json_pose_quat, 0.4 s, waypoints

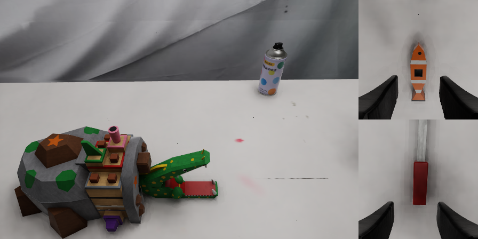R 401 -461 73, 1 0 -100, -33 -94 0, 45. L 213 492 55, -1 0 -100, 98 20 -1, 44. Camera 27 -15 471, 73 4 -68, 0 -100 -5
{"right": {"position": [0.401, -0.461, 0.073], "rotation": [0.001, 0.986, -0.167, 0.006], "gripper": 0.045}, "left": {"position": [0.213, 0.492, 0.055], "rotation": [0.004, -0.631, -0.776, 0.005], "gripper": 0.044}}

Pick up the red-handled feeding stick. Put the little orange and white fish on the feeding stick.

{"right": {"position": [0.397, -0.464, 0.056], "rotation": [0.003, 0.984, -0.180, -0.002], "gripper": 0.046}, "left": {"rotation": [0.005, -0.632, -0.775, 0.005], "gripper": 0.043}}
